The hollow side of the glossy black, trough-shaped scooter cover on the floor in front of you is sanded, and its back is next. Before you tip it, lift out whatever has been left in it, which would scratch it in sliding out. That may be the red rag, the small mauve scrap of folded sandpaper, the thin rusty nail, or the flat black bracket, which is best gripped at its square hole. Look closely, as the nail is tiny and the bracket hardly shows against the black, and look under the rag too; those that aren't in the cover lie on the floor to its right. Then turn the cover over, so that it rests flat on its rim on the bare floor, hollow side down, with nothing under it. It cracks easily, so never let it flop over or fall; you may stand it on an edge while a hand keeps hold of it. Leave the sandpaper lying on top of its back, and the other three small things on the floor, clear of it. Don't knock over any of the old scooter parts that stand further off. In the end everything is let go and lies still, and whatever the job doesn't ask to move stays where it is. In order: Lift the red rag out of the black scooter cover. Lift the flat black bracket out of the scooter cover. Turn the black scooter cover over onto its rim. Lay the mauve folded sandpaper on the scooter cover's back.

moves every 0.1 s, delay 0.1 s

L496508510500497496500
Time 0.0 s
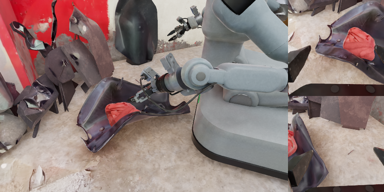C537 R540618558417556502503501600102e686566521 L491621405433559545556501583101e631580363

L491517520500493491500
L489516530500493491500e459486443
L490516531500494491500
L496525529499494487500e423466422
L496528529498493486500e417485446
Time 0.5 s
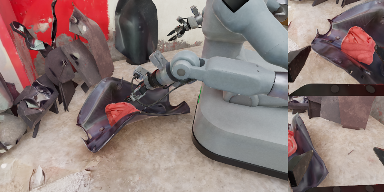C537 R540618558417556502503501600102e686566521 L485627414436567537544493590101e615578348

L493526528498493488500e420505471
L491522529499494489500
L490520527499493490500
L488518527500493491500e446531516
L489519528500493491500e451530521
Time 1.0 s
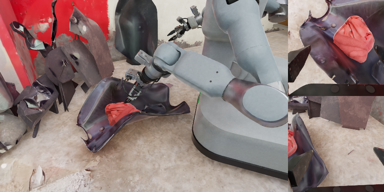C537 R540618558417556502503501600102e686566521 L482640427448581526528487595101e581584339

L487520525499493491500
L490521528500492491490
L492523527500491491490e464526533
L496526527500490491470e465517528
L497526522498491493475
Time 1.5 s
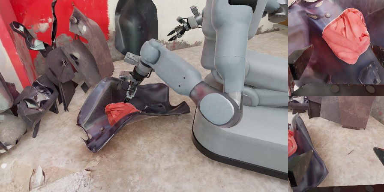C537 R540618558417556502503501600102e686566521 L478651439459589518510484598090e562599353

L501525523498492493484
L500515514499495496500e479502510
L500512510500496497471e477494500
L499513506498496498471
L503514511499496497480
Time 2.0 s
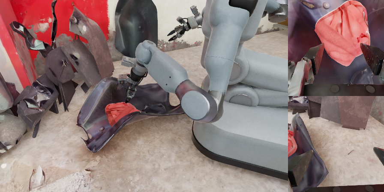C537 R540618558417556502503501600102e686566521 L478661448465593511496486599046e551603362

L502511509499497497495e484498505
L500508506499497498500e480493499
L498506503
L501506504500498499500
L501506504500498498500
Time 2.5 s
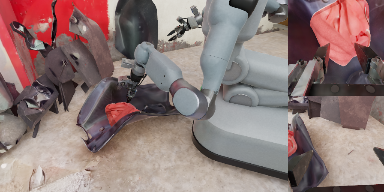C537 R540618558417556502503501600102e686566521 L479665451468594509490487599042e545603365

L501505504e487496501
L500505504499498499500e485494499
L499504502
L500502502
hold
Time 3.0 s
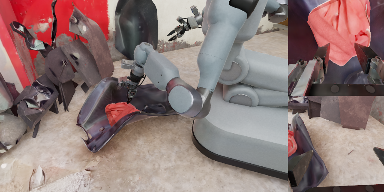C537 R540618558417556502503501600102e686566521 L479667452469595507488488599042e542603367

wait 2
L495514503
L490528504
L492531502
L492527501
L493522502
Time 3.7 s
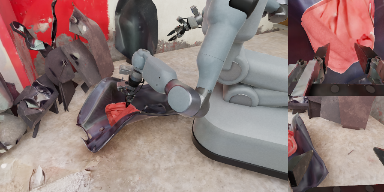C537 R540618558417556502503501600102e686566521 L475677454469595508488488598042e542604369

L494519501
L496514500e495498501
L497511500e495498500
L497510499
L497509499
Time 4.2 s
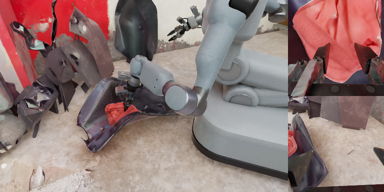C537 R540618558417556502503501600102e686566521 L473684455469595508488488599041e541604371

L498508500
L499507499500500500460
L500507499500500499460
L501505499500500499470
L501505501500500500487
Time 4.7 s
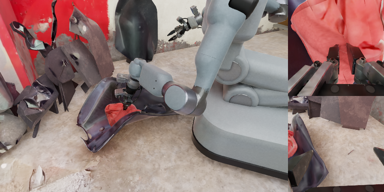C537 R540618558417556502503501600102e686566521 L472687455469595507487488598013e540605372

L501505501500500500487
L502504501500500500487
L502502501
L502502501
L502502501
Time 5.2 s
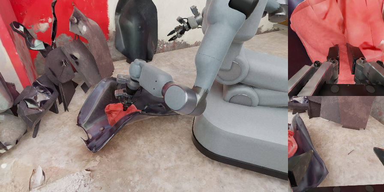C537 R540618558417556502503501600102e686566521 L472688455469595507487489599013e540605372

L502501501
L502501501
hold
L501486501
L500470501501501501490
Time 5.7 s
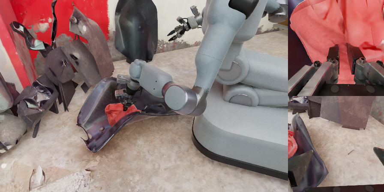C537 R540618558417556502503501600102e686566522 L472688455469595507487489599013e541605372

L496461500502501503490
Re502492508 L495471498
Re502490510 L495471499502501506490
L494466498504502509490
L494460498505503511490
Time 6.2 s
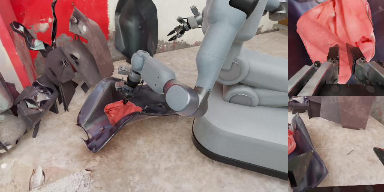C537 R540618558417556502503501600102e687564523 L472674455464593510490485598013e541602367

L496474499503502507490
Re502491509 L497474499503501507490
Re502489510 L494466497504502511490
L493460496505503512490
L496475498503501507490
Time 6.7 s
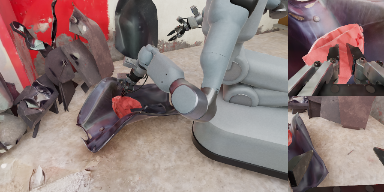C537 R540618558417556502503501600102e687562525 L470656454449584520498476597013e544596357

L492476492501499507490
L489471486501499509490
Re501491508 L486465482501499511490
Re501490509 L491476489501499507490e507494490
L489481485499497505490e506497495
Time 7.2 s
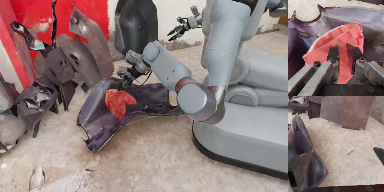C537 R540618558417556502503501600102e687560527 L467645449439576520500474597013e546591350

L485481476497495505490
L487485481498496504490
L486489480497495503490
L483489473495493502490
Re501493506 L478487467494492503490
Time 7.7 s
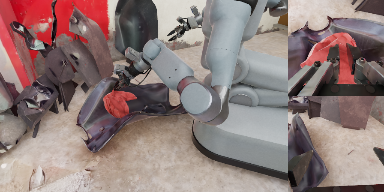C537 R540618558417556502503501600102e687559528 L461640438434574510493480598013e547590348

Re501493507 L477487467495492503490
L478489467494492502490e500500501
L478488467494492503490e499502502
L479489468495491503490
L480490466494491502490
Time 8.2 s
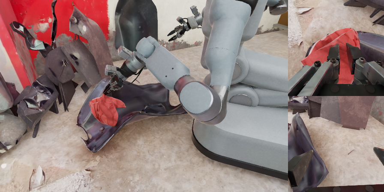C537 R540618558417556502503501600102e688558529 L453636424431572496482488598013e546589347

L480489465494492502490
L482489464494492502490
L487490462494492502490
Re500494505 L490491463495493502490
Re500494505 L497493462495493501490e508493491
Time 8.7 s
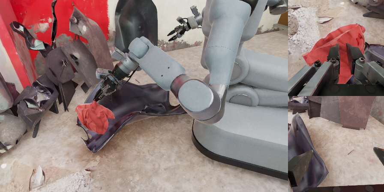C537 R540618558417556502503501600102e688557529 L446633407431570479469497595012e545586346

L504495462495494500490e510492489
L512497465496496500490
L517497467496497499490
L523500474498499499490
L525500478499500499490
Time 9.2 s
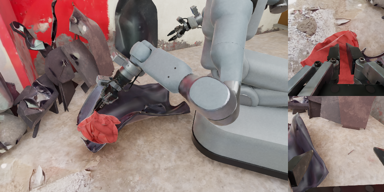C537 R540618558417556502503501600102e688556530 L452633390434569470462504592012e550578338

L529502482499501498490
L530502484499502498490
L532503487500503498490
L532503488500503498490
R498507490503493499500 L532504489500503498490e503452486
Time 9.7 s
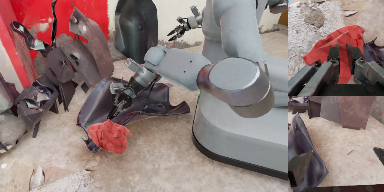C537 R540618558417556502503501600102e687556532 L467636382436572471464505593012e557560327

R497513479506486498500 L532504490500503498490e498450490
R498518474506483497500 L533505490500503497490
R498519474505483497500 L533505490500504497490
R498519475506483497500 L533505489501503498490
R497518475506483497500 L534505488501501498490
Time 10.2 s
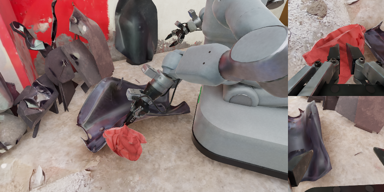C537 R538624547420559487478491597102e684553543 L484639377438575476470506595012e566543322

R497518474506483497500 L532504489501502498490
R497518474506483497500 L532505490501503497490
R497517474506483497500 L532505488500502497490
R497517475507483498500 L531504488500502498490
R497517475507483498500 L532505489500503498490e541479509
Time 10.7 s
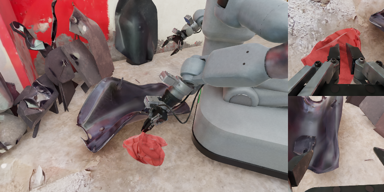C537 R537633534430565471449481584102e673551560 L501642371441578480474505597012e591538323

R498517475506483497500 L532506488500503498490
R497517476506483497500 L532506488501502497490
R497519476507483497500 L532505487500502497490
R498520478507483497500 L531505486500503498490e541481520
R499520478507483496500 L532506487500503498490e546484525
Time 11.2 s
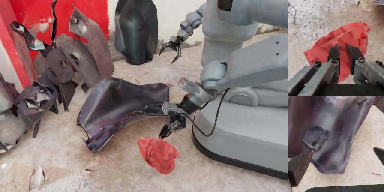C537 R535642521444572460425475561102e655549578 L518646367443581485480504598012e608525329

R498521481508483496493e472527509 L534507485500501497490
R496520481507483497493 L533507488501502497490
R494520481507484498489 L532509487500502497490e531487524
R494521482507484497492 L533512487500502496490e536494528
R495522482507484496488 L529516489502501496490
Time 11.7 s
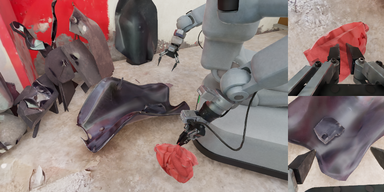C537 R535654511465582456407475527090e640565581 L537650361447584489485503599012e626517340

R495523484508485497491 L526520490502502496490
R496524485508485497486 L522526491503502495490e514513510
R497525486508485496490 L518530493504501494490e516523510
R497526487508485496484 L508532494504500495490
R498527488508484496488 L504534498504501494490
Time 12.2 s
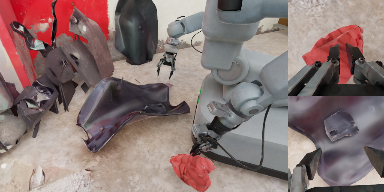C537 R534665504480590461402478500073e627581576 L548662358455589496488498599012e632521345

R498525489508486496482 L501536500504501494490e496534493
R498523491508488496487 L499536501504500494490e496537495
R499518492506490497492 L497529500504499496490
R499517493505490497487 L496527500504500496490
R499516495505491498489 L499527500503501496490
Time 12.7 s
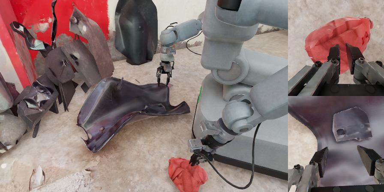C537 R533677500494595470404486475051e612591572 L549679359464593504487491599012e629536341

R498514494505492498492 L497523500502501497490
R500512496504494498500e479501498 L498519500502500497490
R499507497502496499500e484497503 L497510500
R500508499503496499489 L497507500
R499509498503495499489 L497506500
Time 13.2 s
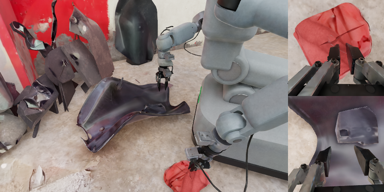C537 R533683498500597477408491463039e602593570 L550689359469595507487488598012e624544338

R500509495503495498493 L496506500
R499508498503496499500e483497501 L496505500
R499506497502496499500e483495503 L496504500
R500506500502496499500 L496503499
R500506498502497499500 L496504499
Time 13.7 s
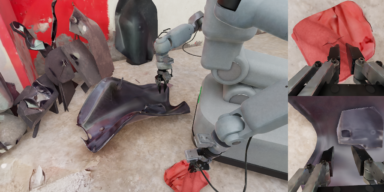C537 R533686496503598480410494456032e596593569 L550691359469595508487488598012e624546338

R500506498502497499500 L497504500
R499504498e487495502 L497502500
Re490493504 L497501500
R500500503 L496500499
R500500502 L496500499
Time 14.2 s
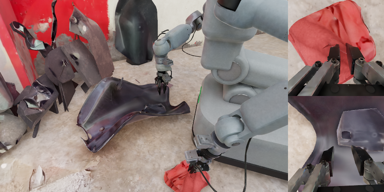C537 R532688495505598482412496453032e592592569 L550692360469595508487488598012e624547338

L496499499
L496499499
L497499499
L497500499
L498500500
hold
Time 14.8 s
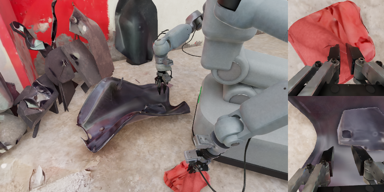C537 R532688496505598482412496453032e592592569 L549692360469595508487488598012e623547338

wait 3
R502515496501501502500 L500504500
R504529493501502505500 L500509500
R509526493500501503500 L501509500
R509527494501501502500 L502505500
R502531493501501505500 L502502501
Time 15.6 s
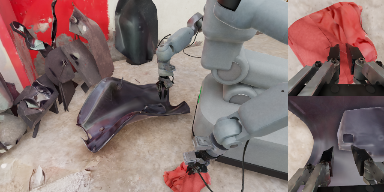C537 R532698494498599484411491455032e595595566 L548694359469595507487488599012e623549338

R507523494 L502501501
R506518499 L502504501
R498518498 L502507501
R501518497 L502505501500500500535
R503514499 L502502501500500499535
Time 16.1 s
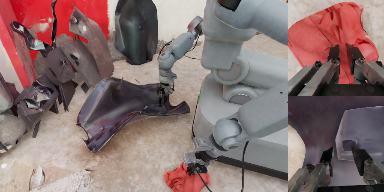C537 R533707491496599484411489456032e596598563 L548696359469595507488488599014e623550338

R501507500500500500468 L502501501500500499529
R501503500500500500468 L500500501501500500510
R501501500500500500480
R501500499500500500488
R500500499500500500488
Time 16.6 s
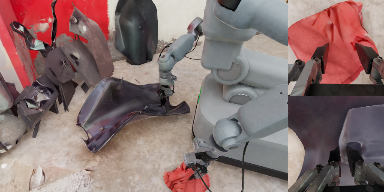C537 R534710491496599484411489456013e595599562 L549696359469595508488488598045e623550338

R500500499500500500488
L500487500
L500474500
L500468500
L499468501
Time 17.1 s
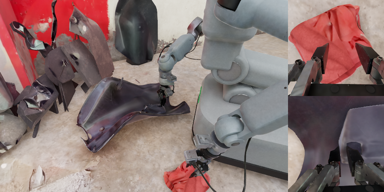C537 R534710491496599484411489456013e595599562 L549690359469595508487488598045e624545338

L500470501
L500474501e510481506
L500479500e510486507
L499488500
L500491501
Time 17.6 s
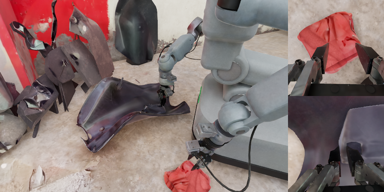C537 R534710491496599484411489456013e595599562 L549677359469595508488488598045e627535340

L501490501
L501490500
L500491500
L501493500e507498506
L500494501e508499507
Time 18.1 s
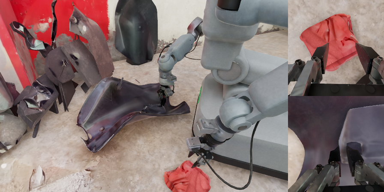C537 R534710491496599484411489456013e595600562 L549673359469595508488488598045e628531340

L499494500
L498493501
L501495500
L501497500
hold
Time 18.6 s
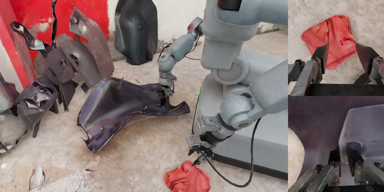C537 R534710491496599484411489456013e595599562 L549671360469595508488488598045e630530342

hold
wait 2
R500481500
R500462500
R496451503
R495450504
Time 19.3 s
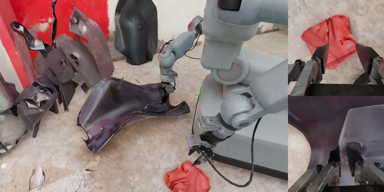C537 R535698491497599484411490456013e597596565 L549670360469595508488488598045e631530342

R506455509500506501490
R514459514500511501490
R523475519500513499490
R526487518499513499490
R528497521500514499490
